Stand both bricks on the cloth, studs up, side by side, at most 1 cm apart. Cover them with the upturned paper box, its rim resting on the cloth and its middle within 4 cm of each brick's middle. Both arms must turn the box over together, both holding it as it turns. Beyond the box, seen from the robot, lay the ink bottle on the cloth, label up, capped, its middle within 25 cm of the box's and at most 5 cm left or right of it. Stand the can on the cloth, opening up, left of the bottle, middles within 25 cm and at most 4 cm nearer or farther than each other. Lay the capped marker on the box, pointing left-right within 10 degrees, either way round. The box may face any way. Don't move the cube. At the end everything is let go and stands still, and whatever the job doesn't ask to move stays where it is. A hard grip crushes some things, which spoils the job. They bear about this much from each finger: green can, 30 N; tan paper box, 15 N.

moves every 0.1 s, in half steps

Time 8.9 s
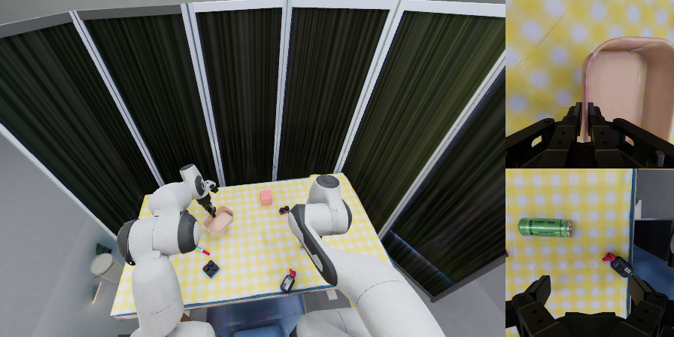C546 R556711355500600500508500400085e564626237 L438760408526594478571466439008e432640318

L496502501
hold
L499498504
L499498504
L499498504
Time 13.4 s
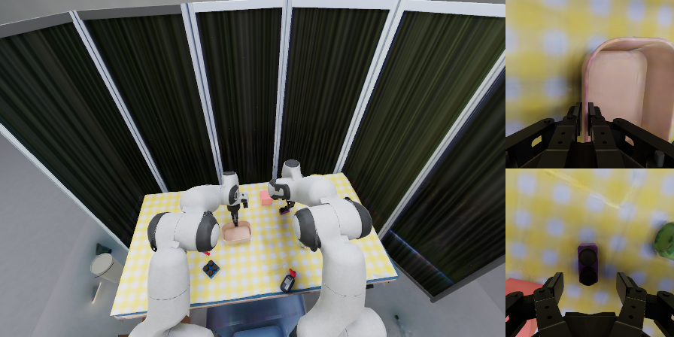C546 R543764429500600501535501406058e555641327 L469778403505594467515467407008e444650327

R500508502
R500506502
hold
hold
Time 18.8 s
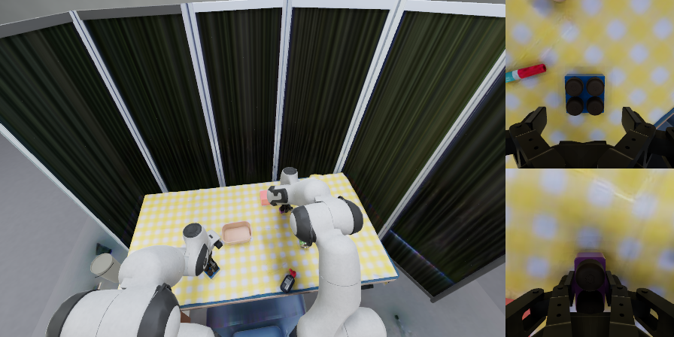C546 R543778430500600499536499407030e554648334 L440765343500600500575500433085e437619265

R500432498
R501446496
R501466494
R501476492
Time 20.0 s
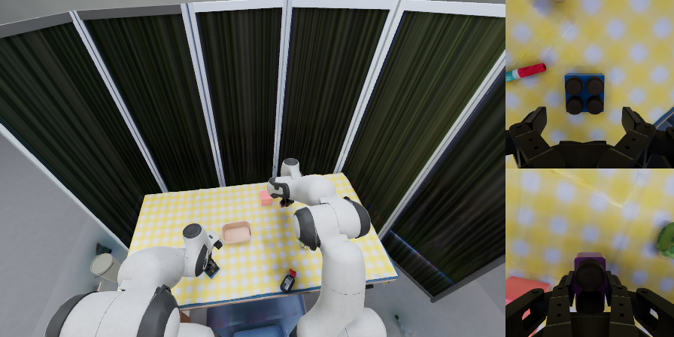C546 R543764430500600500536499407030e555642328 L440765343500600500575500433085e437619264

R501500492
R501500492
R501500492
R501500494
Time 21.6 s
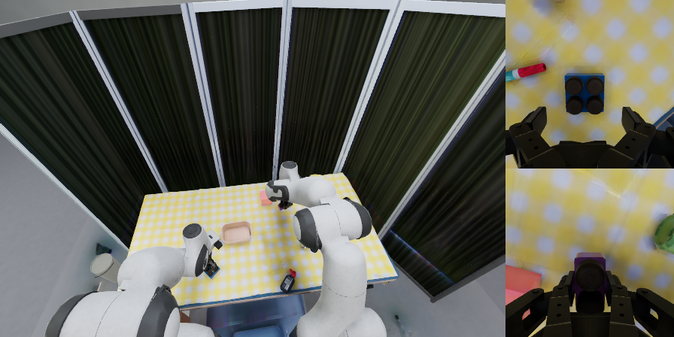C546 R540765427500600500541500409030e555641326 L440765343500600500575500434085e437619264

R455496430500462498490
R457494426502460498490
R457494426502458498490
R466496435502462498490
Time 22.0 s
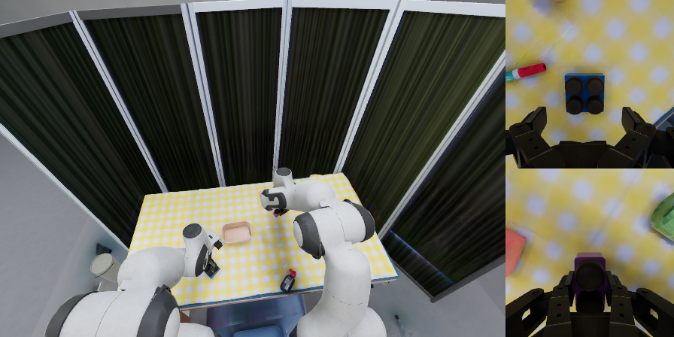C546 R531766415499600500558500419030e553636321 L440765343500600500575500434085e437619264

R463498431500460498490
R459498428500458498490
R464498439500462498490
R460498434500460498490
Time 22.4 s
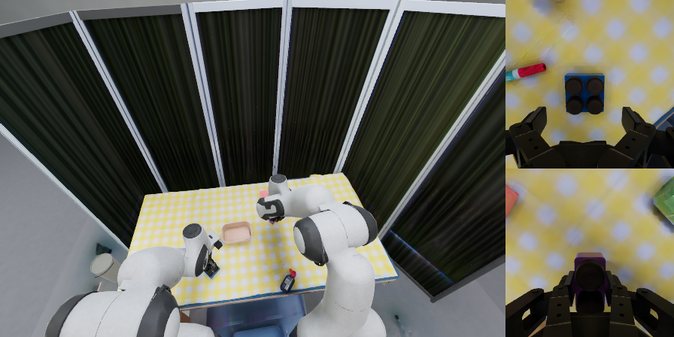C546 R524766405500600499572500430030e552633316 L440765343500600500575500434085e437619264

R456496432502458498490
R465496441502462498490
R462496437502460498490
R458496432500458498490
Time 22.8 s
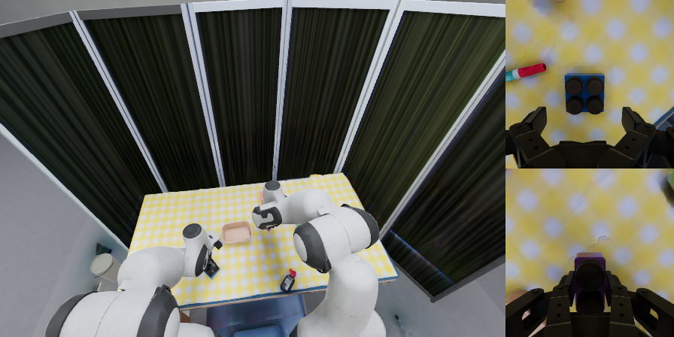C546 R517767395500600500583500444030e551630312 L440765343500600500575500434085e437619264

R465496443500462498490
R460496438502460500490
R458496434502458500490
R465496443502462498490
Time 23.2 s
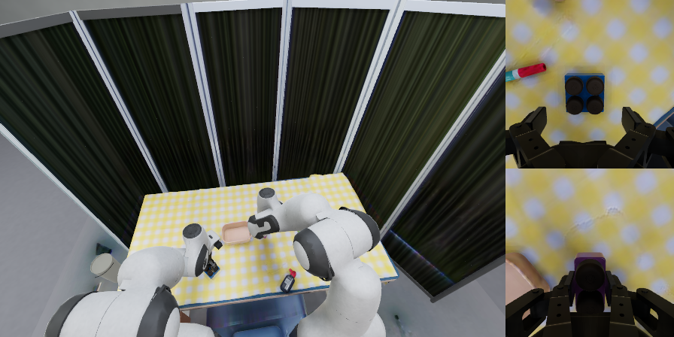C546 R510767386499600499591500459030e550628308 L440765343500600500575500434085e437619264

R462496439502460498490
R456496436502458498490
R463496445502462498490
R459496440502460498490
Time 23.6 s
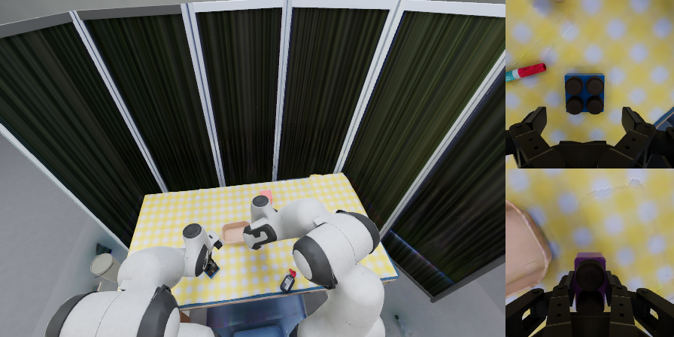C546 R504768377500600499597500474030e549627304 L440765343500600500575500434085e437619264

R458496436502458500490
R465496447502462500490
R461502443502462500490
R457506440502460498490
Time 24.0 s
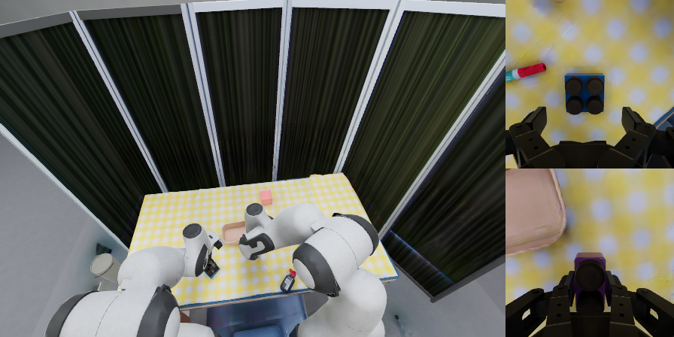C546 R497769366500600500600500493030e547625301 L440765343500600500575500434085e437619264

R461508446502464498490
R471524462502470500490
R480534479502478500490
R491540493500484500490
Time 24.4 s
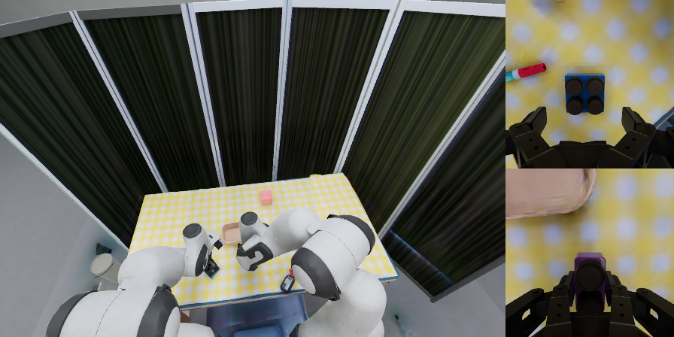C546 R493772359500600501600500506030e546626300 L440765343500600500575500434085e437619264

R492546499498488500490
R490546503498492500490
R489544507498494500490
R491538509
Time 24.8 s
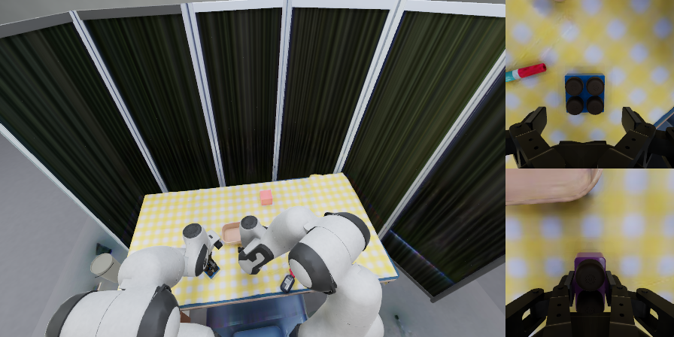C546 R493776357500600500600500510030e545627303 L440765343500600500575500434085e437619264

R491534511
R490532515
R490532515
R490530517
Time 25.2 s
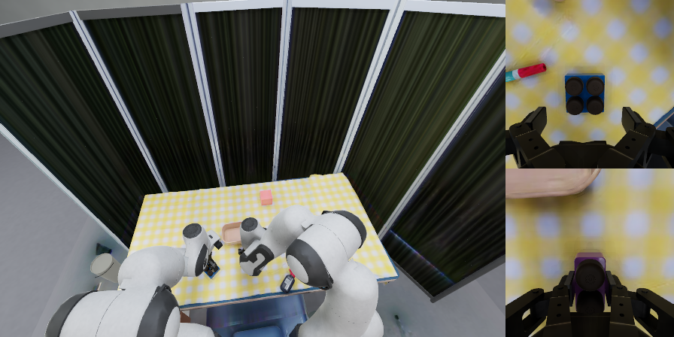C546 R493779357500600500599500510030e544628305 L440765343500600500575500434085e437619264

R490524517
R490518517
R488514519
R488512519
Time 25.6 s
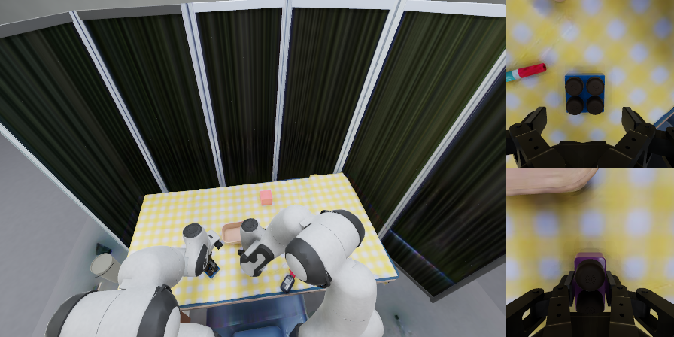C546 R493780357500600500599500510030e543629307 L440765343500600500575500434085e437619264

R488512519
R490512517
R493512511
R497508506
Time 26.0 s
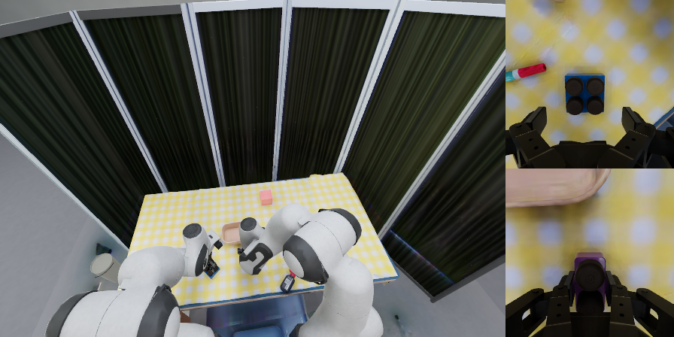C546 R491782359500600500599500510030e542630309 L440765343500600500575500434085e437619264

R500504502
hold
R502494498
R502494498
R502494498
R502494498
R502494498
R502494498
R502494498
R502494498
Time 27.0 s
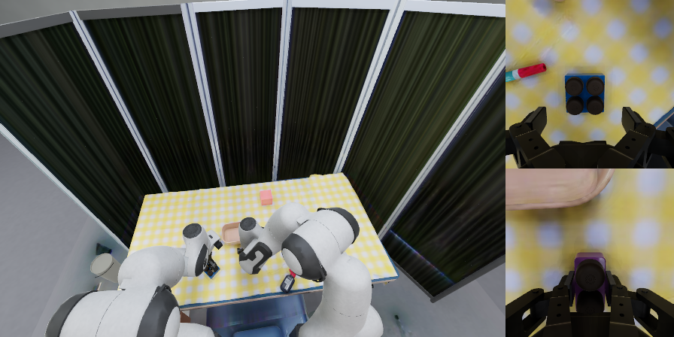C546 R491783359500600500599500510030e542631310 L440765343500600500575500434085e437619264

R502494498502500500520
R502494498500500500520
R504496497500500500520
R505498495500500500510
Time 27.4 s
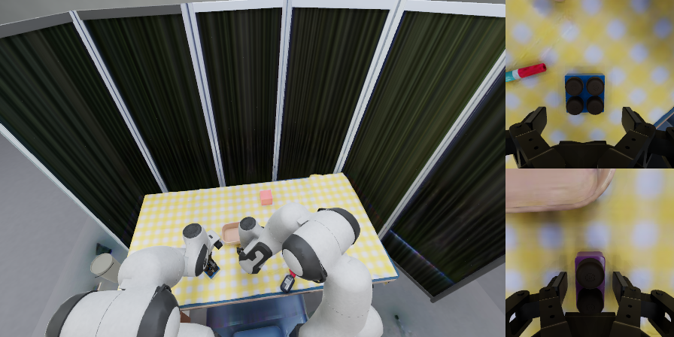C546 R491782360500600500599500510050e542631309 L440765343500600500575500434085e437619264

R503500494
R503502494
R502502496
hold
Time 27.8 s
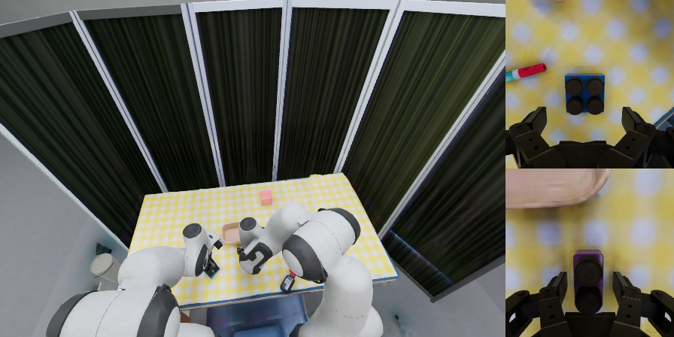C546 R492782359500600500599500510050e542630309 L440765343500600500575500434085e437619265

hold
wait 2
R498470502 L500526500
R498440502 L502554502500498500500
R500438500 L502556500
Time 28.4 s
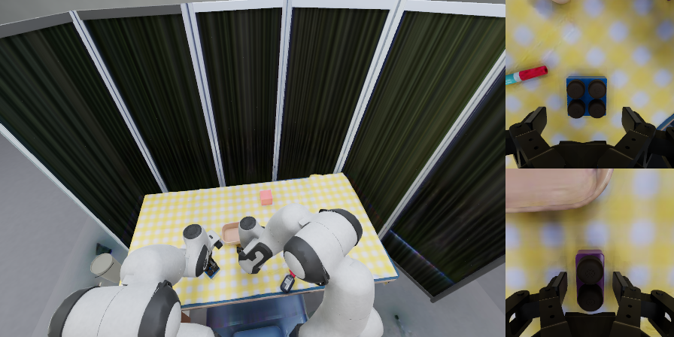C546 R491779359500600501600500509050e543629307 L440767344500600502575501434085e437619268

R510422503497508506500 L501578494
R517414508496518512500 L501590494
R521428509494518513500 L500580498
R526444514494524517500 L500568498
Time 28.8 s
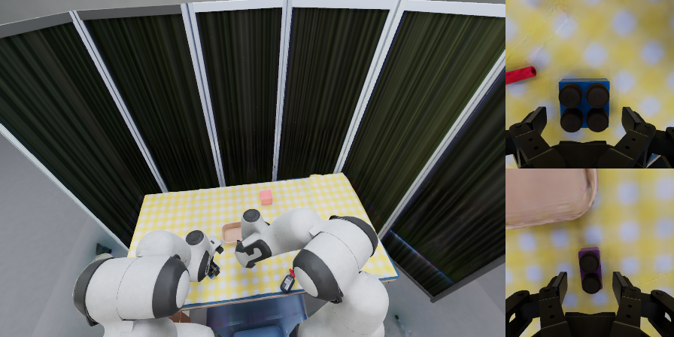C546 R492767361494600500600506500050e547624298 L440778343500600501574500433085e437621282

R526460516491530521500 L502554502
R526478519489536525535 L503532508
R525490521487538524535 L503518508
R523496525484540526533 L501506508
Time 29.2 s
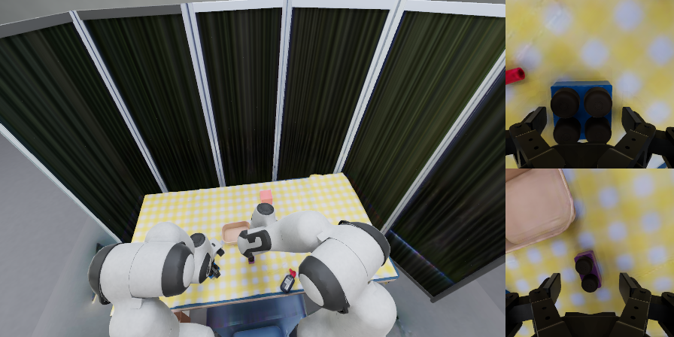C546 R496763365483598498596517479069e549623293 L440783343500600500574500432085e438624291

R521498527484540526521 L501500506
R519498527482540528510 L501500506
R517498526480538528500 L501500504
R512496530478538529500 L501500504500494500465
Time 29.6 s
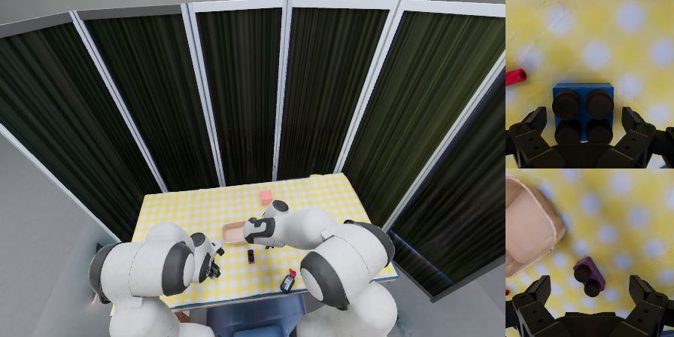C546 R501763368470595496586525455085e551623294 L440783343500600500574500433084e438624291

R510494536478538529500 L502500502500496500465
R507494541476538531500 L500500500498498500467
R506496543476538531500 L500502500498500500483
R506500545474536533500 L500502498498500500488
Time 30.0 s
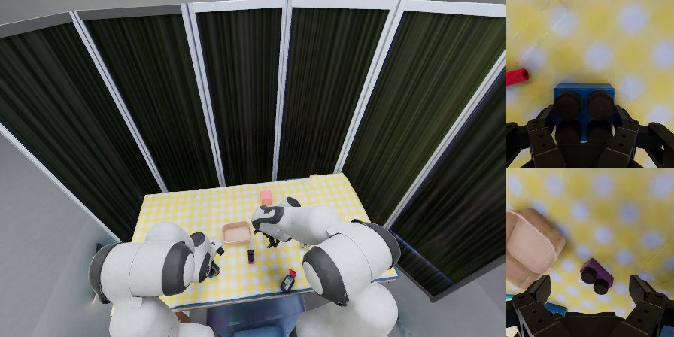C546 R505761371458591494570529435085e553623295 L440783344500600500575500434062e438624291

R506504547472536533500 L502502498498500500488
R506508549470536532500 L502502498498500500488
R507508551468538532500
R505508551466538532500
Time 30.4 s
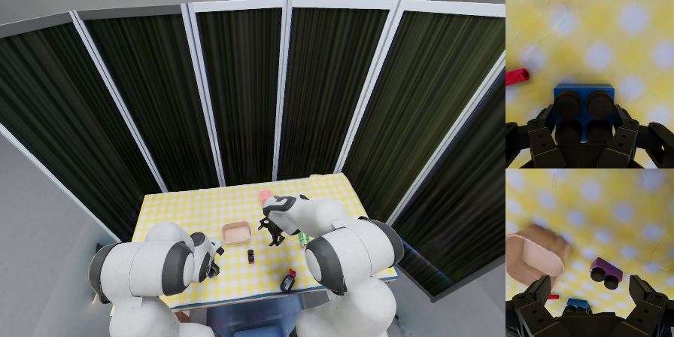C546 R509760375446584491553526420085e556624299 L440783344500600500575500434062e438624291

R505506551466538532500
R505506553464536532500 L502480498
R505506553464536532500 L502460498
R503506551466532528500 L502438498
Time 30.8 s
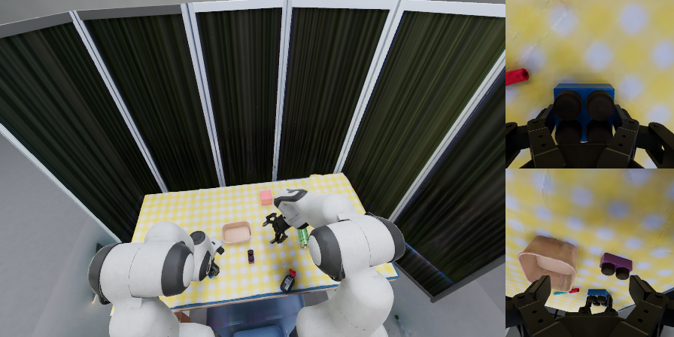C546 R512760379434575489535517408085e560626305 L440782344500600498575498434062e437623290

R502506549471526524500 L502424498
R497506542475522521500 L502416498
R493504539479518520500 L502420496506500499490
R492504533486514516500 L503436492506500499490
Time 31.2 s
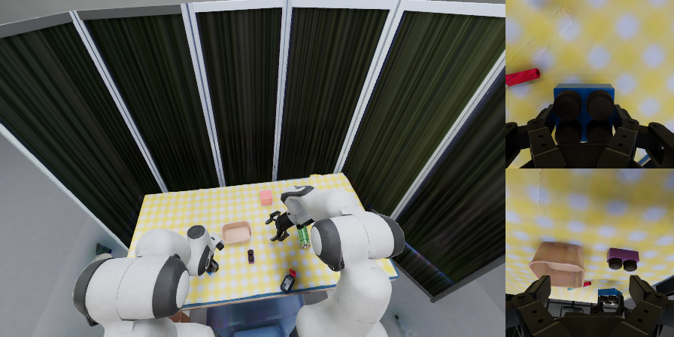C546 R514760382429569488524508403085e563628309 L440774345499600497575499434062e437620280

R492504531488510515500 L504448488506500499490
R492504529488510515500 L502458484
R492504529488510515500 L502464482
R494504529490510515500 L502464484
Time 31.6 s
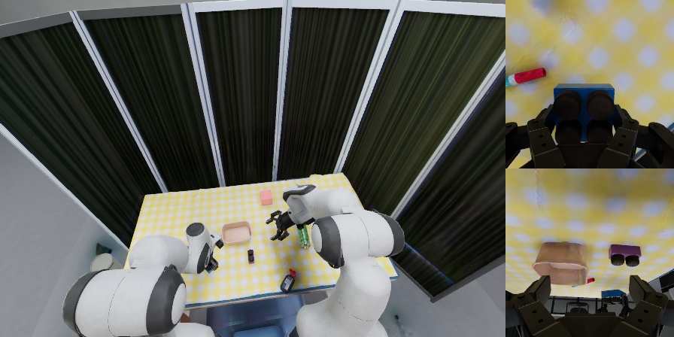C546 R514759382427567487521504402085e563629311 L440770346499600498575499434062e437619274

R496506530490508515500 L502464484
R496506530490508513500 L504462484
R494506529492508513500 L504466484
R492506529494506511500 L504472484
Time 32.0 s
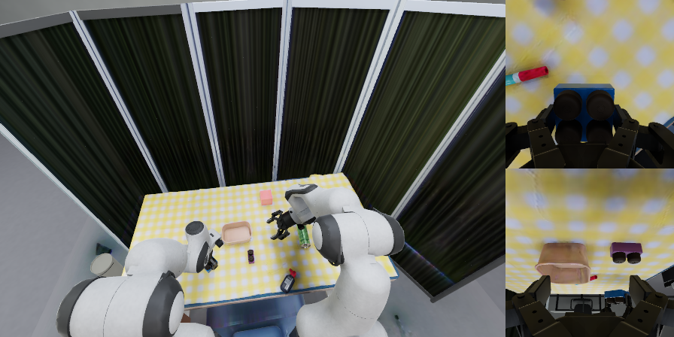C546 R515759383425564487518500402085e564630312 L440767346499600498575499434062e437619270

R491506525496504512500 L504478484
R491504525497504510500 L504482484
R491504523497504510500 L504484484
R491504523497504510500 L504484486
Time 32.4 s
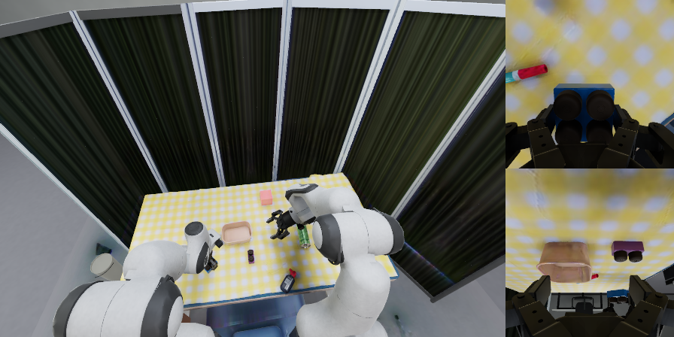C546 R514759384423563487517500401085e565630313 L440766344499600498576499435062e437619268

R493506521499502508500 L503484492
R496508516 L502488496
R499506510 L502492500
hold
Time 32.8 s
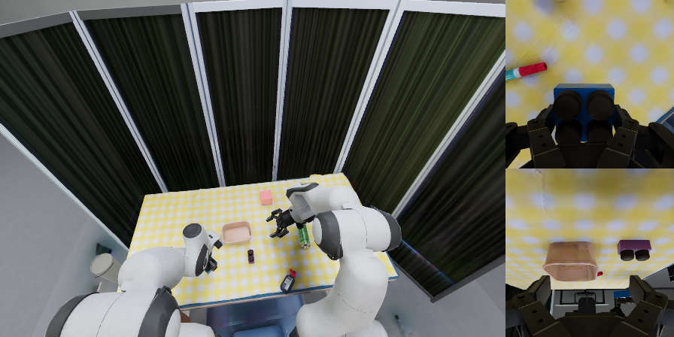C546 R514761387422561487515499401085e566632316 L440764343500600500575500434062e437619263

L501502504
R501494496 L501506504
R501494494 L501506504
R501494494 L501506504
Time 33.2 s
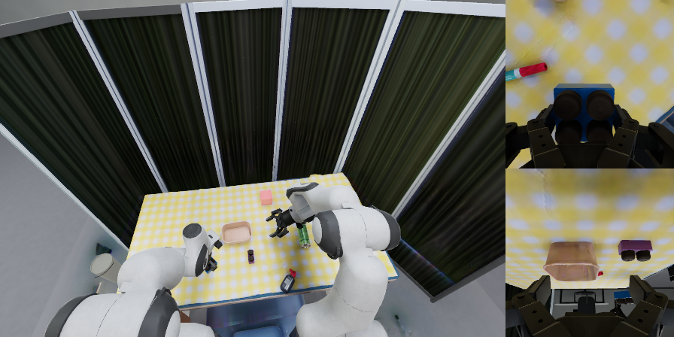C546 R514761387421560487516499401085e566633317 L440764343500600500575500434062e437619263

R501494494 L501506504
R501494494 L501506504
R501494494 L501506504
R501494494 L501506504
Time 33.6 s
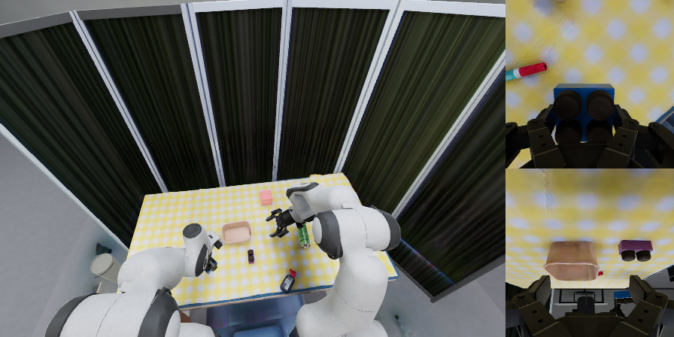C546 R514760387421560487516500401085e566633317 L440764343500600500575500434062e437619263

R501496494 L501504504
R501498492 L501502506
R501500494 L501500506
R501502496 L499500506
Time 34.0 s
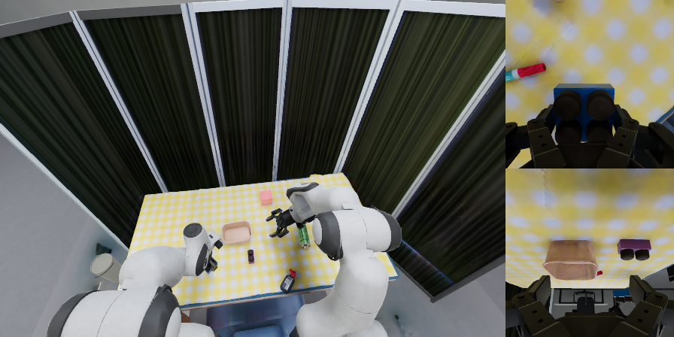C546 R514760387421561487516500401085e565632316 L441765343500600499575500434062e437619264

hold
hold
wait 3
L516500504500508500490
L531502510500518500490
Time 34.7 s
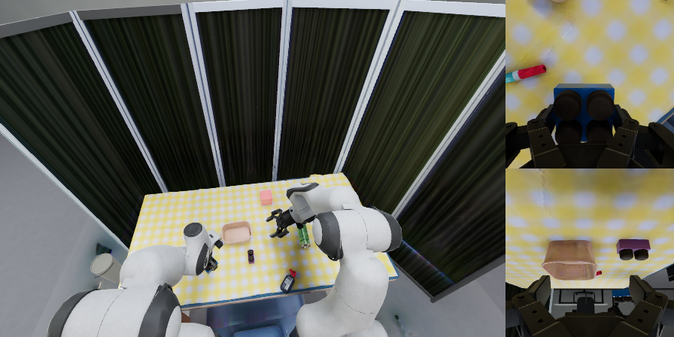C546 R514760386421561487516500401085e565632316 L441765344500600499574500433062e438619265

L554502519500530500490
L569504527500540500490
L580508533500546500490
L584510533500550500490
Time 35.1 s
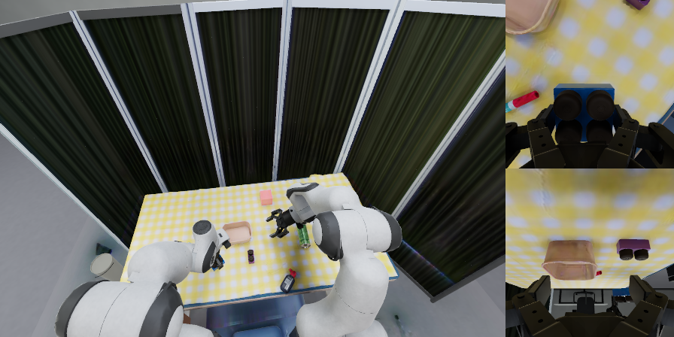C546 R514760386421561487516500401085e565632316 L449764347500600500562500422062e438619267

L584512533498550500490
L582510533498550500490
L582512535498550500490
L582512535498550500490
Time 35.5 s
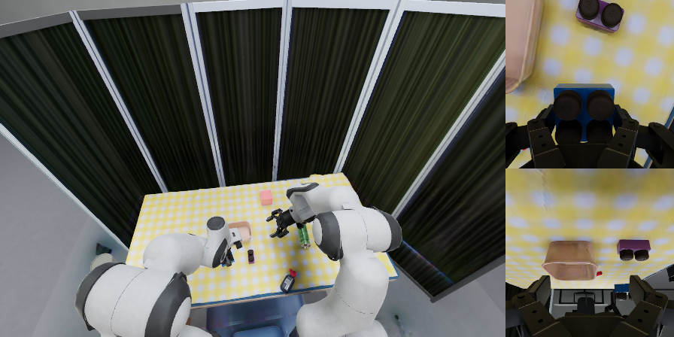C546 R514760386422561487516500401085e565632316 L463766352500600500537500407062e441620276

L582524535498550500490
L582534533500550500490
L557532526500536502490
L534546517500522502490
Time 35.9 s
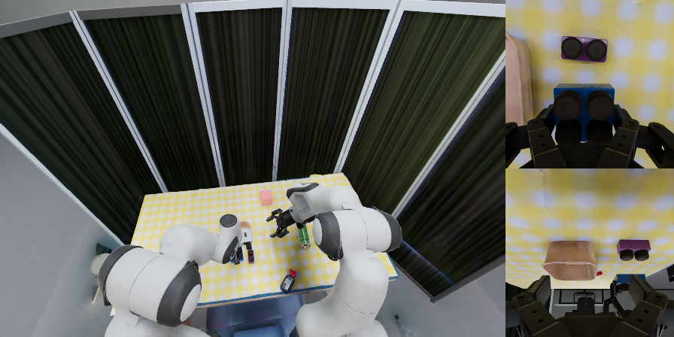C546 R514760386422561487516500401085e565632316 L474769356501600499517499401062e445622284

L515554512500514502490
L503556508500510502490
L501552508502508502490
L499540510502508502490
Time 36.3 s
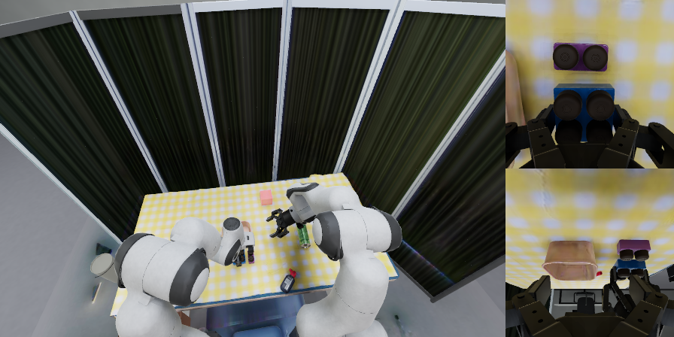C546 R514760386422561487516500401085e565632316 L476777356501600499513499401062e447625292

L501530510502506502490
L501522510
L501516510
L501514510
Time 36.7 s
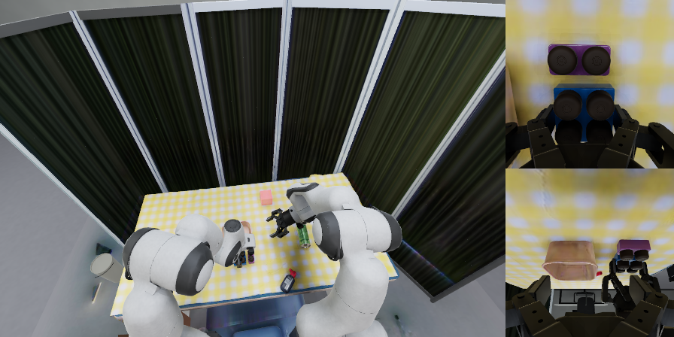C546 R514760386422561487516500401085e565632316 L476782356502600498511498401062e448627297

L507510511
L511508509
L513504510
L511500507
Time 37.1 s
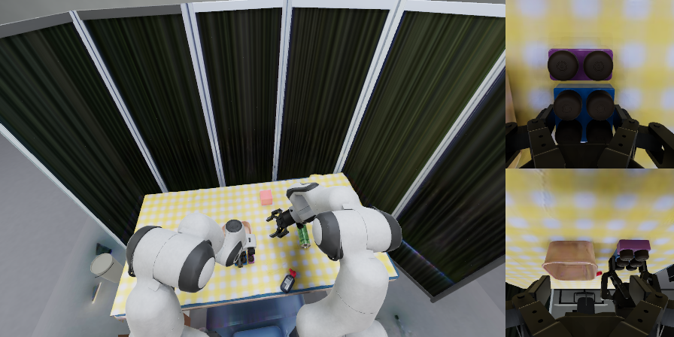C546 R514760386422561487516500401085e565632316 L478783357502600498510498401062e449628299

L507500507
L501500504
L499500504
L499500504
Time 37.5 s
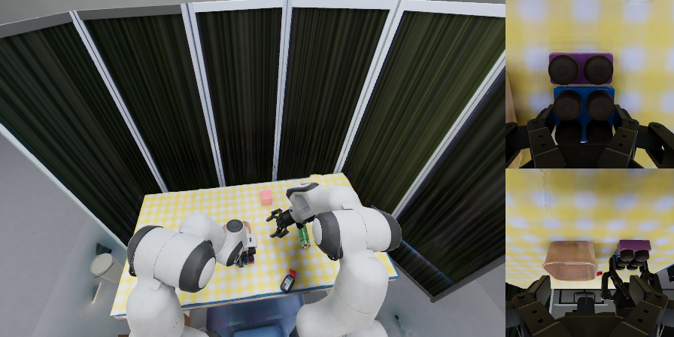C546 R514760387422561487516500401085e565632316 L478783357502600499510498401062e449628299

L499500504
L499500504
hold
hold
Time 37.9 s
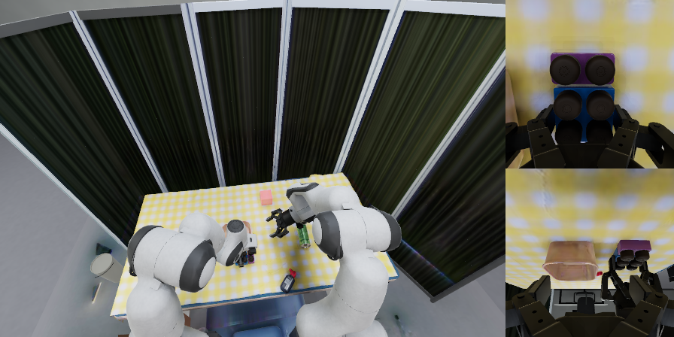C546 R514760387422561487516500401085e565632316 L478783357500600499511499401062e449628299

hold
hold
hold
hold
L500500500500500500523
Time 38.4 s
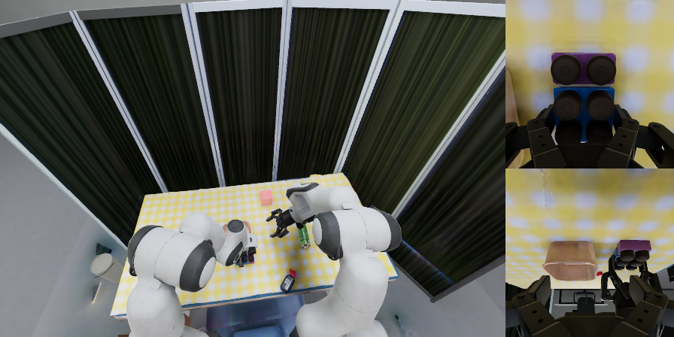C546 R514760387422561487516500401085e565632316 L478783357500600499511499401062e449628299

L500500500500500500523
L500500500500500500523
L500500500500500500513
hold
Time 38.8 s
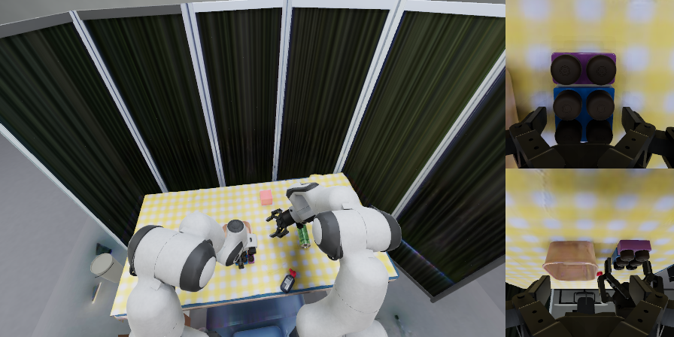C546 R514760387422561487516500401085e565632316 L478783357500600499511499401085e449628299

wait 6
R485508508 L500472500
R471520518 L500446500
R454532530 L489420507501500494500
R441544539 L479398509502498486500
R441546539 L471396508502500482500
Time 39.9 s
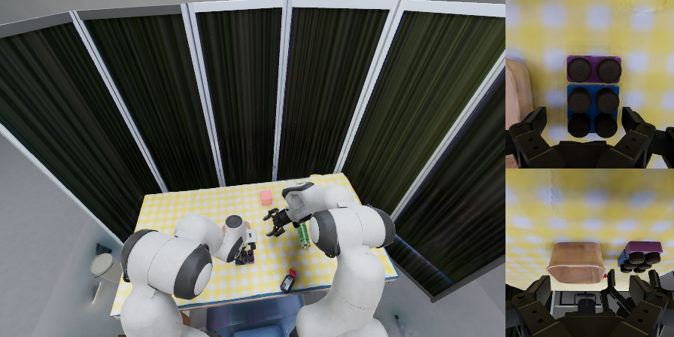C546 R509763390422562488516501401085e564635320 L478776361504600500513500401085e447626295

R443544539 L452416514504502472500
R446542539 L437440516505502464500
R464528532 L427468519505502458500
R477514521 L424488522506502454500
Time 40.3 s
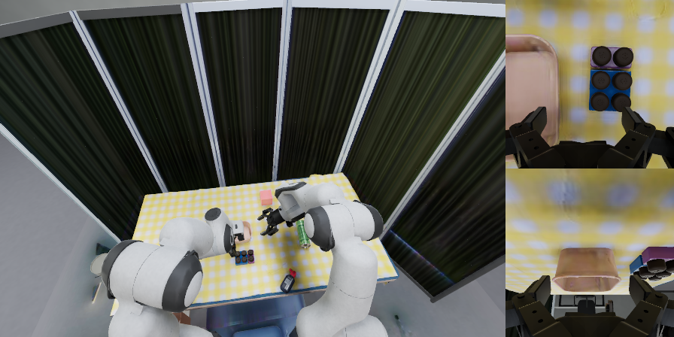C546 R502769394422561487517500401085e562640326 L470768367521598503515500401085e443623288

R488504513 L428496527506502452500
R495498507 L437498538508502451500
R495496505 L443500551509502449500
R496496503 L446504558511502449500
